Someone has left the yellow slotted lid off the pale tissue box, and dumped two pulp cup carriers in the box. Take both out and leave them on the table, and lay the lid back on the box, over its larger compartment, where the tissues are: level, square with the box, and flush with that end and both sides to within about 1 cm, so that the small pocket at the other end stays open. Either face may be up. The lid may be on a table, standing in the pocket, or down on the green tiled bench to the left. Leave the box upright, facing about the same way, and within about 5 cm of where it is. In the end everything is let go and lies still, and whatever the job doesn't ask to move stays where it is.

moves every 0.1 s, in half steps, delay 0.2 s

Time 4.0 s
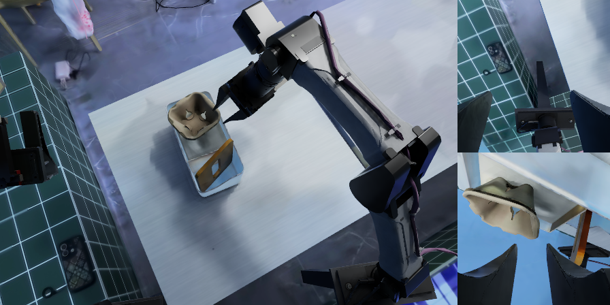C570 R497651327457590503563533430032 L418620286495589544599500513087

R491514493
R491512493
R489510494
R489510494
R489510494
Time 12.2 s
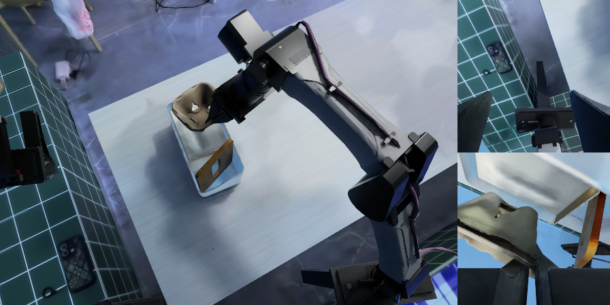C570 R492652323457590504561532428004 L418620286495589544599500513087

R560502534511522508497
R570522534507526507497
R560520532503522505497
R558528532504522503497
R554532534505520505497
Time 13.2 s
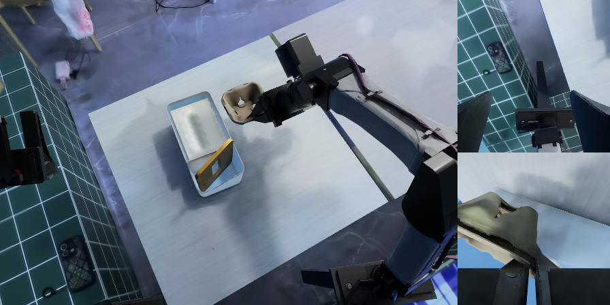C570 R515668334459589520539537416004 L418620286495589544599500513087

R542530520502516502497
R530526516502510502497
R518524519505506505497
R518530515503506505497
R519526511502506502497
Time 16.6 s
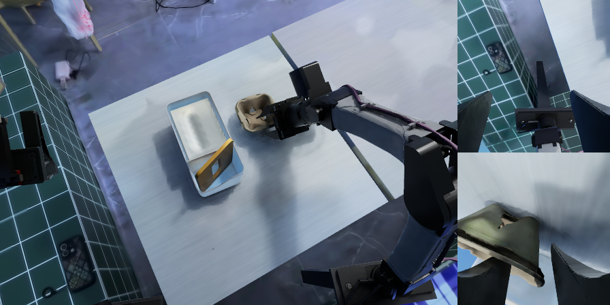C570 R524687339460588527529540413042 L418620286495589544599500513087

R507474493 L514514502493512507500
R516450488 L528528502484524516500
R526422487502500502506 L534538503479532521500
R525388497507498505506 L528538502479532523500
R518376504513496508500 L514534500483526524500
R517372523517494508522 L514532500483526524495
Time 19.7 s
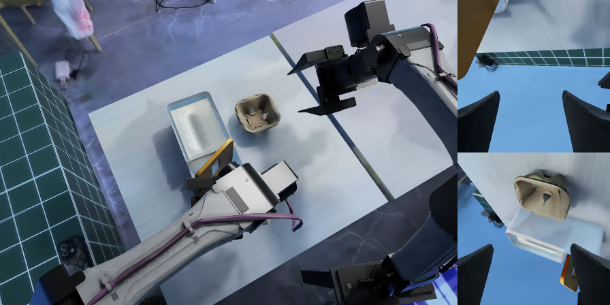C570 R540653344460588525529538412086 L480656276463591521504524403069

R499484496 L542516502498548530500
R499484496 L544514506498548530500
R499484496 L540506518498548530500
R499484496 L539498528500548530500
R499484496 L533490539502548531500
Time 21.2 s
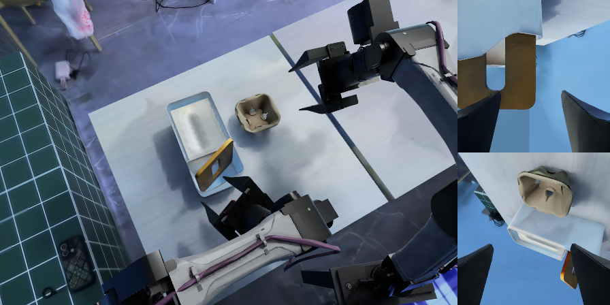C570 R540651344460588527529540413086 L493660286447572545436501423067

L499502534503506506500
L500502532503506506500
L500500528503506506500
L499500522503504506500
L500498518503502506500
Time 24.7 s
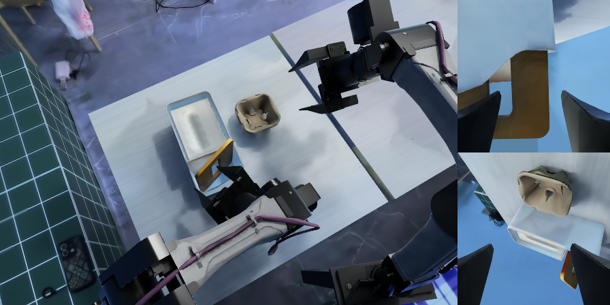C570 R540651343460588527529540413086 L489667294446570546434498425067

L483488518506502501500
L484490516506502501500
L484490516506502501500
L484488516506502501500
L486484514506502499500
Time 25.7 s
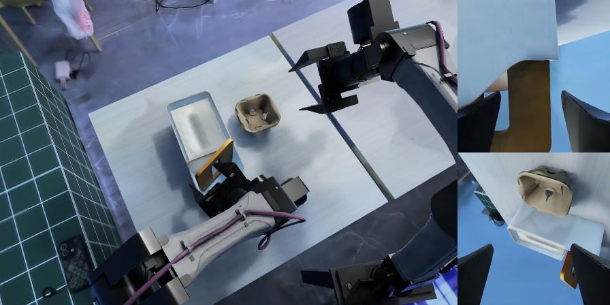C570 R540651343460588527529540413086 L486669297446570547432498426067

L493484507
L493484507
L493484509
L493484509
L493484507
L493484507
L493484509
L493484509
L493484507
L493484507
L493484507
L493484507
L493484507
L493484507
L495488505
L497492504
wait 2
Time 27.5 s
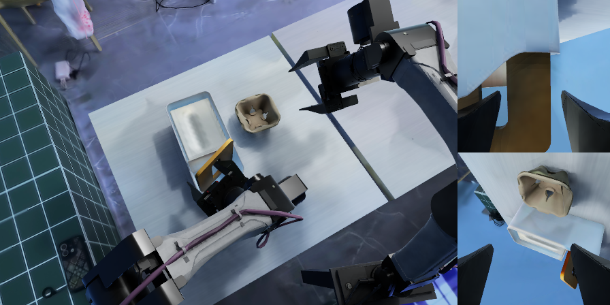C570 R540651343460588527529540413086 L485667297447569548432499426067

L504498499499500494493
L511498495494500487493
L513500492492502485500
L511502491492500487493
L509506493493500491494
L505508493493500495500
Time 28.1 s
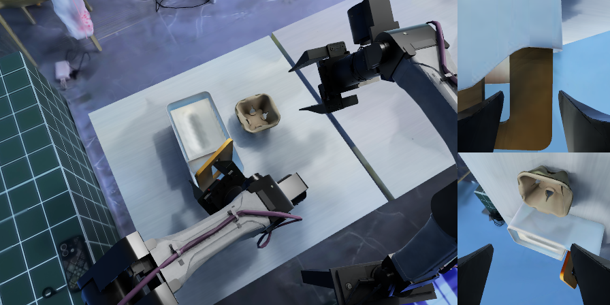C570 R540651343460588527529540413086 L486666297450572549432502427059

L505506495495500495500
L505506495
L505506497
L503504496496500497460
L503504496496500497460
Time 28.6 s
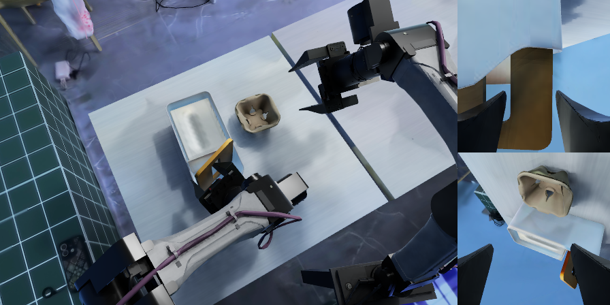C570 R540651343460588527529540413086 L486667297451573548432502427055

L505504497496500497460
L503504496496500497460
L503504496496498497460
L503504496
L505504497
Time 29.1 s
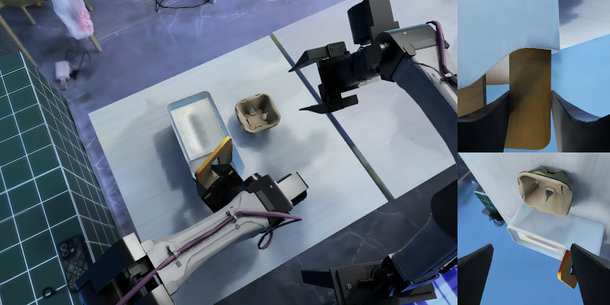C570 R540651343460588527529540413086 L486667297451573547432502427043

L505504497
L506504499
L506504499
L506504499
L506504499
L506504499
L502488498498500498490
L500472500500500500490
L500448502
L500428502
L502408502507500495490
L500396500511500491490
L499396496520500487490
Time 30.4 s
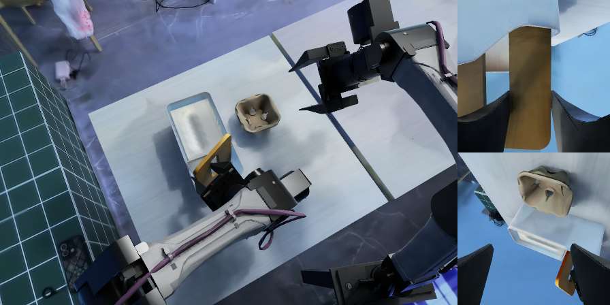C570 R540651343460588527529540413086 L486660296450574545432498427043

L495402489526500483490
L497424494526494483490
L498442498527488481490
L503462505527480478490
L503470505530472474490
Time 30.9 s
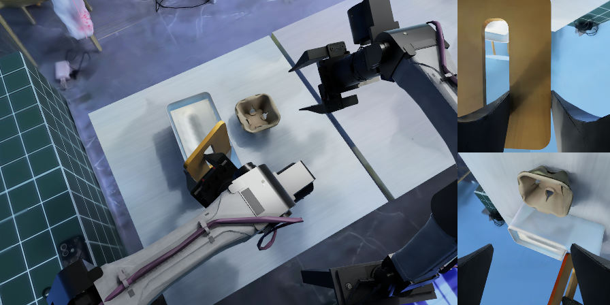C570 R540651343460588527529540413086 L484645295455574550434510426043

L503472508530466470490
L505478511531464468490
L504488515530462470490
L503498521528460470490
L503506525526460471490
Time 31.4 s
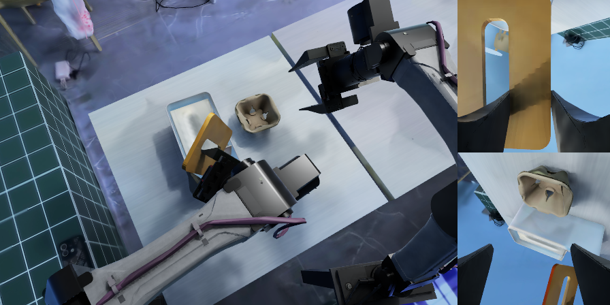C570 R540651343460588527529540413086 L485640296460574553451532419043

L506512529526460471490
L508514529526460469490
L508514527526460469490
L508514527525460467490
L510514528525460467490
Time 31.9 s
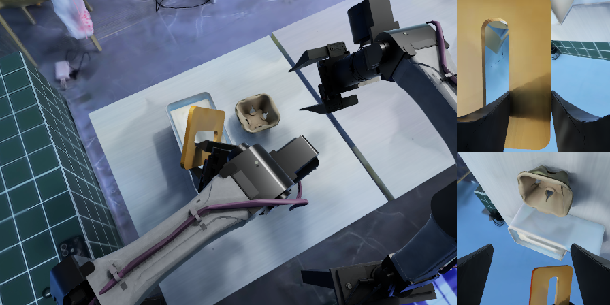C570 R540651343460588527529540413086 L485641300461574555479551416043

L510518528525460467490
L510520528524460469490
L510524530522460469490
L512526532523460467490
L512526532523460467490
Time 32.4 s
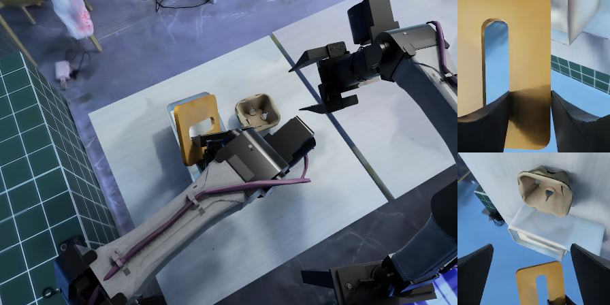C570 R540651343460588527529540413086 L485642304463574556508563422043

L512526530523460467490
L512526530523460467490
L510526532523460467490
L510526532523460467490
L510526532523460467490
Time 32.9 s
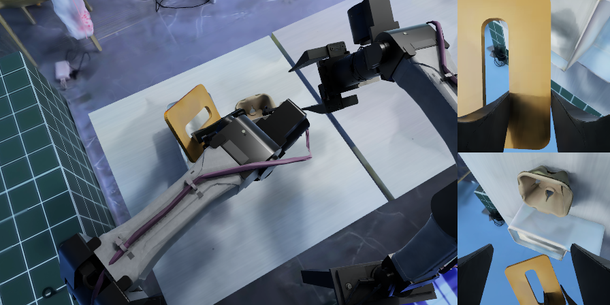C570 R540651343460588527529540413086 L486646310466574558542567439043

L512528532523460467490
L512528532523460467490
L510530532521462467490
L510532532520462468490
L508536529518460468490
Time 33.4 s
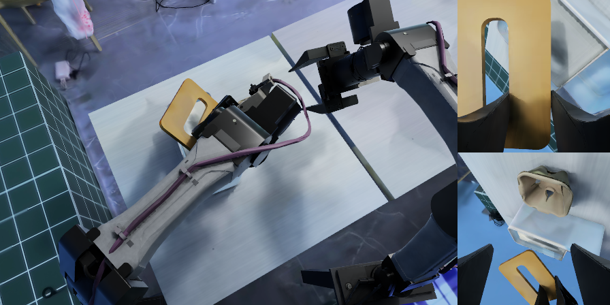C570 R540651343460588527529540413086 L487649315468573560569561461043

L506540527518460470490
L506542527517460468490
L505544525516462470490
L501548522514462470490
L501550520514462470490
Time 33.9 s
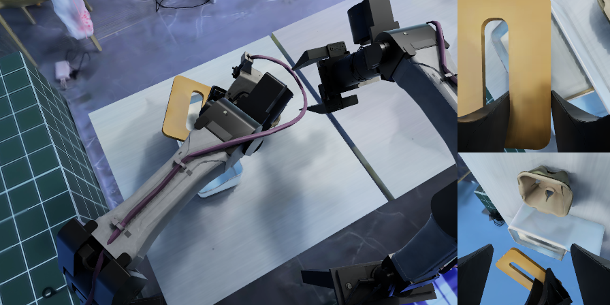C570 R540651343460588527529540413086 L489651322471571564588546488043

L502546518514462470490
L500542516514462470490
L500538514514464472490
L500536512514466474490
L499530510511470477490
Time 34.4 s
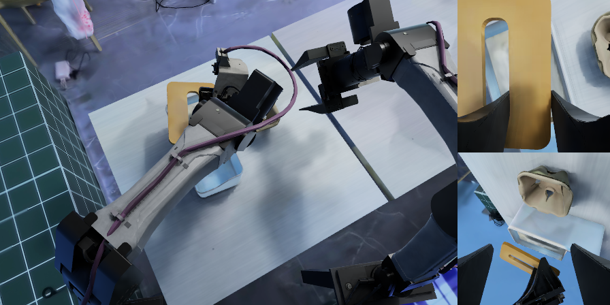C570 R540651343460588527529540413086 L490656326472570566596526513043

L499526510511472477490
L498524512513472478490
L497524510513474480490
L495518503508480487490
L494510499505488493490
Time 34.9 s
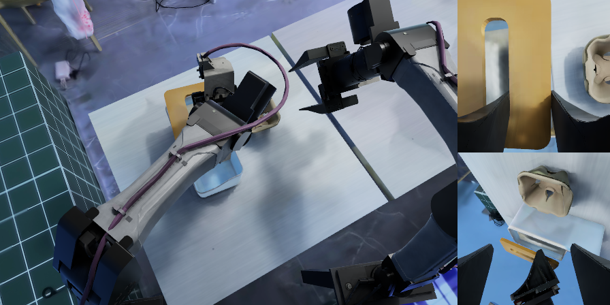C570 R540651343460588527529540413086 L491660329472569567595508531043

L494504499505492497490
L494504499
L494502499
L494500499
L494500499
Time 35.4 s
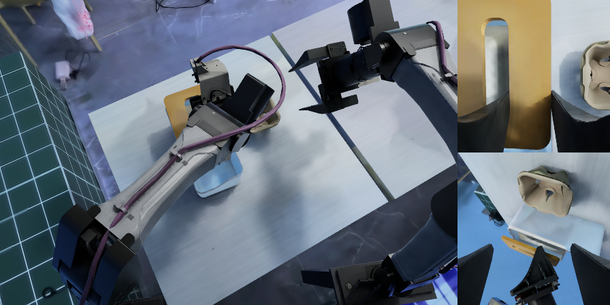C570 R540651343460588527529540413086 L491662330472569567593503536043

L494500499
L494500499
L492500499
L492500499
L494500499
L494496499
L494496499
L494496499
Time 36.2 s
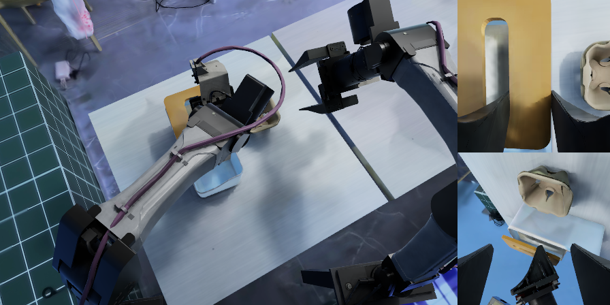C570 R540651343460588527529540413086 L491662330472569566593503537043

L494496499
L494496499
L494496499
L494494499
L496492501
L496492501
L496492501
L496492501
L496492501
L498494502
L498494502
L498496502
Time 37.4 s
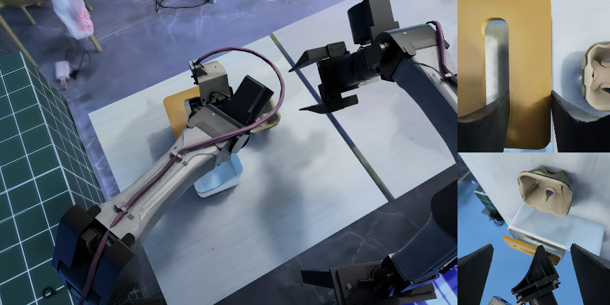C570 R540651343460588527529540413086 L490663329471569566593503537043

L498496500
L503496496499500496490
L507498493497498492490
L512500487496498487490
L512500487494500487490
L510500489495500491490
L507500491495502495490
L505502493
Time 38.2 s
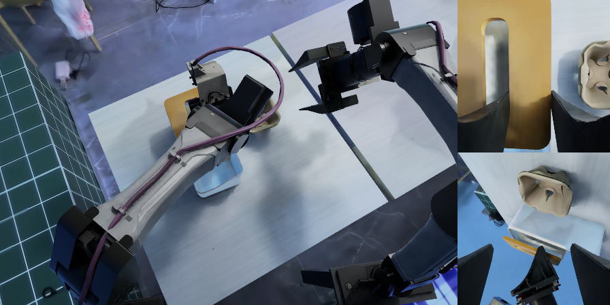C570 R540651343460588527529540413086 L491662329473570566592499539043

L505502495
L505500495
L505500495
L505500497
L505500497
L505500497
L503500496
L505500495
L503498496
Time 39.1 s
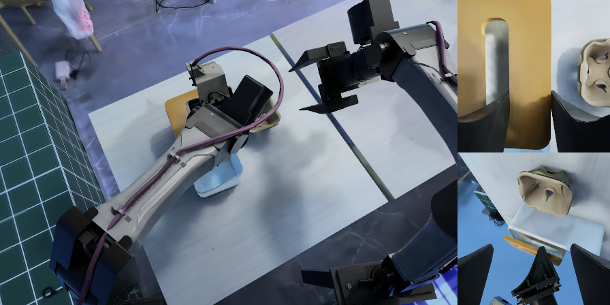C570 R540651343460588527529540413086 L491662328474571565592498539043

L502498498
L502498498
L502498498
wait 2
L502496498
L504496501
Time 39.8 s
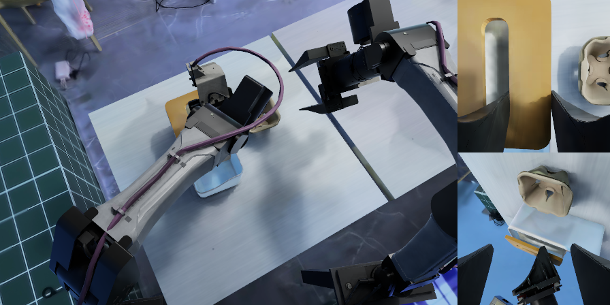C570 R540651343460588527529540413086 L491663328474572565592499538043

L504496501
L502496502
L502494502
L502494502
L502494502
L502494502
L502494502
L502494502
L504500503500500500507
L504506503
L503506505
L503510505
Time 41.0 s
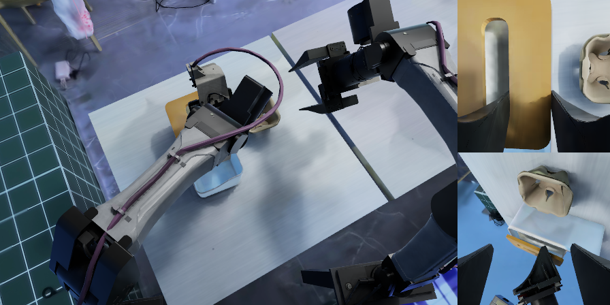C570 R540651343460588527529540413086 L491663327474572564592499538043

L504514503498500502500
L504516503
L503518505
L503520505
L503522505
L504522503
L504522503
L504522503
L504522503
L504522503
L502522502
L500522500
L500522500
L500520500
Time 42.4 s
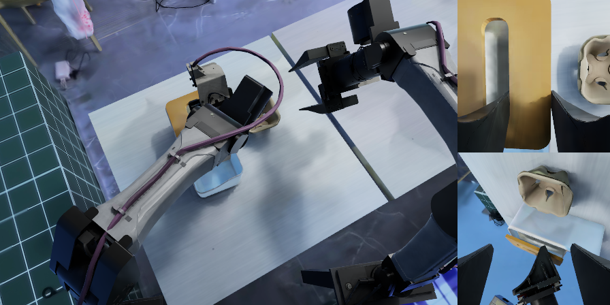C570 R540651343460588527529540413086 L492663328475572565592498538043

L500520498
L500520498
L500518498
L500518500
L500518500
L500518498
L500518500
L500518498
L500518498
L500518498
L500518500
L500518500
L500516500
L500512498
L500510498
L500510498
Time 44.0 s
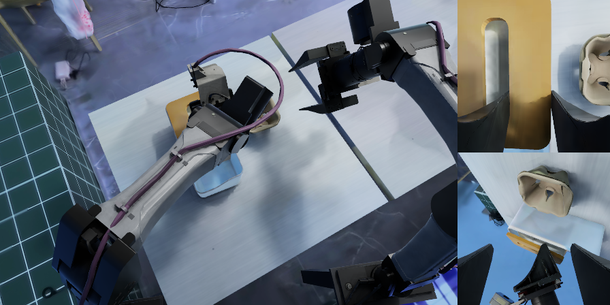C570 R540651343460588527529540413086 L492664328474572564592499538043

L500510498
L498510498
L498510498
L498510498
L499510496
L499508496
L499508496
L499508496
L499508496
L497508495
L499508496
L498506498
L498506498
L498506498
L498506498
L498506498
L498506498
L498506498
L498506498
L498506498
L498504498
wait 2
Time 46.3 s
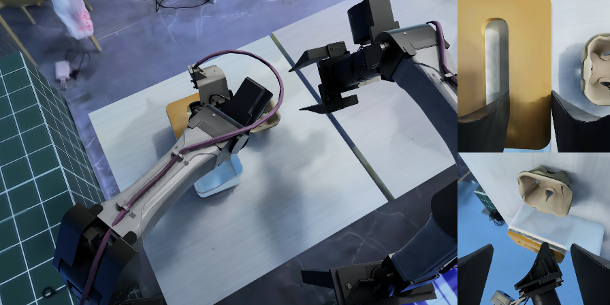C570 R540651343460588527529540413086 L492665328474573563592500538043

hold
L500500500498500502518
L500500500498500502518
L500498500500500500512
L502494500
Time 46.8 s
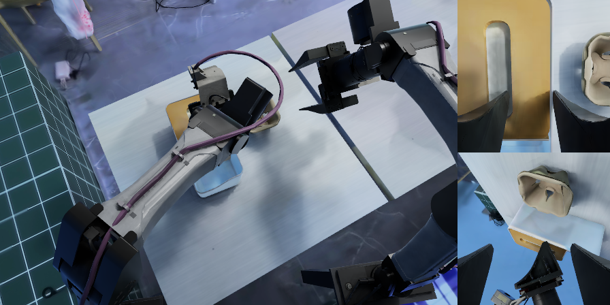C570 R540651343460588527529540413086 L492666328474573563592500538054

L500494500
L500494500
L500492500
L500494500
L500494500
L500494500
L500494500
L500492500
L500494500
L500494500
L500494500
L500494500
L500492500
L500494500
L500494500
L500494500
L500494500
L500494500
L500494500
L500494500
L502494500
L500494500
L500494500
L500494500
L500494500
L500494500
L500494500
L500470500
L500448500
L493424505502496498500
L488410514506494497500
L461422517507488495500
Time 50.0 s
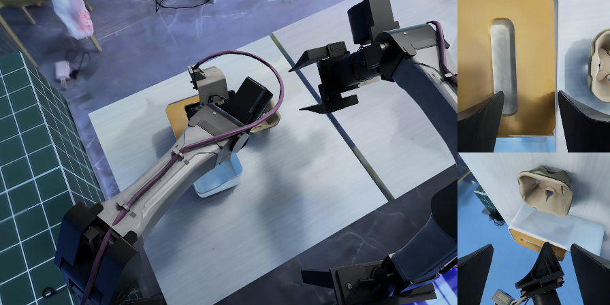C570 R540651343460588527529540413086 L490664326472574561592504538060

L437438518506482497500
L433450515506480497500
L439448516506482497500
L446446513508484497500
L450450511508484497500
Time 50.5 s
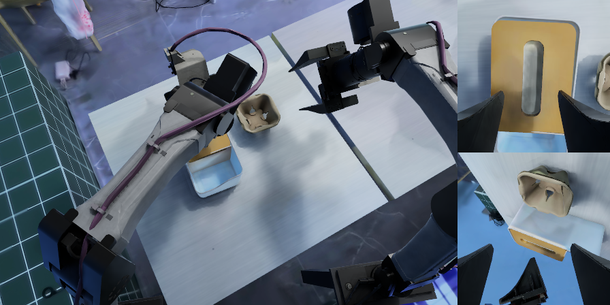C570 R540651343460588527529540413086 L481654328467575558589504546060

L456452510508486497500
L468458510508490497500
L475462509508492499500
L477466507506492499500
L477466507506492499500
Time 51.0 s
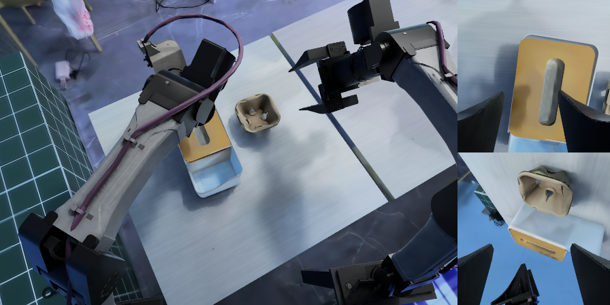C570 R540651343460588527529540413086 L472650329463575555585503553060

L477466507508492499500
L479468507508494499500
L479468505506494499500
L479468505506494499500
L485470504506496499500
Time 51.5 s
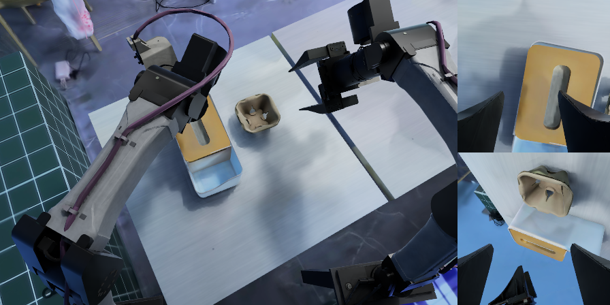C570 R540651343460588527529540413086 L469648330461575554583502556060

L491472505506496499500
L495474503506498499500
L495474503506498499500
L495476503506498499500
L495476503506498499500
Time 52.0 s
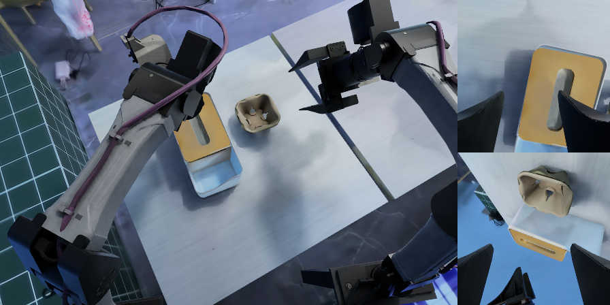C570 R540651343460588527529540413086 L467647330460575554582503557060

L495478503506498499500
L495476503506498499500
L495478503506498499500
L495478503506498499500
L495478503506498499500
L495478503506498499500
L495478503506498499500
L495480505506498499500
L495484505
L497490504
L500496502
L500496502
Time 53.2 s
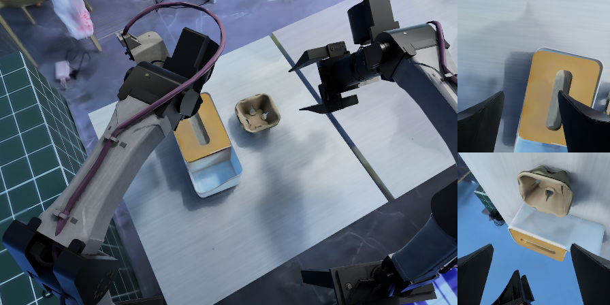C570 R540651343460588527529540413086 L467645330461574555582501558060

hold
hold
hold
hold
hold
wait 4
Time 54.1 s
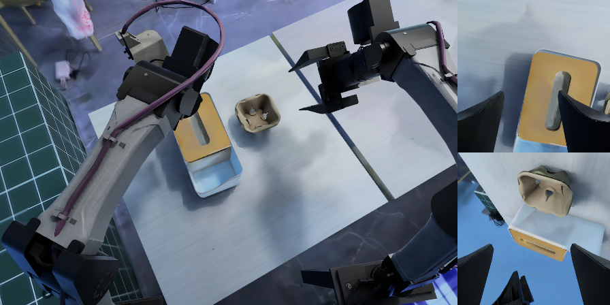C570 R540651343460588527529540413086 L467644330461573556582500558060

hold
hold
hold
hold
hold
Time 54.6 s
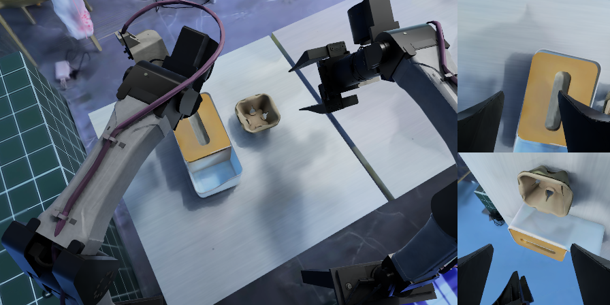C570 R540651343460588527529540413086 L467644330460573556582500558060

done
